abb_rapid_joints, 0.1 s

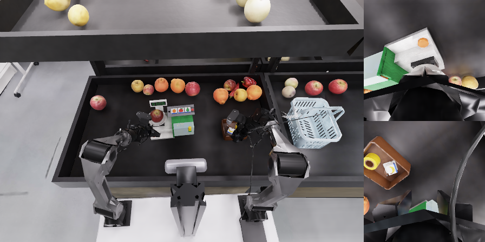R joints -5 92 -59 21 54 -67, 321 -260 205, 20 26 -94, -78 62 1, 43. L joints -18 110 -51 -1 0 5, 412 169 127, 58 -18 -79, 35 94 4, 0. Camera -160 -4 1084, 54 0 -84, -3 -100 -2
T_ROB_R: MoveAbsJ [-4.7,92.4,-59.3,20.7,54.3,-67.1], vmax, fine, tool0;
T_ROB_R: g_MoveTo 43.2;
T_ROB_L: MoveAbsJ [-17.7,109.6,-51.2,-0.8,0.4,5.3], vmax, fine, tool0;
T_ROB_L: g_MoveTo 0.0;

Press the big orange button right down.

T_ROB_R: g_MoveTo 43.9;
T_ROB_L: MoveAbsJ [-17.5,112.1,-43.8,2.8,-13.5,-0.9], vmax, fine, tool0;
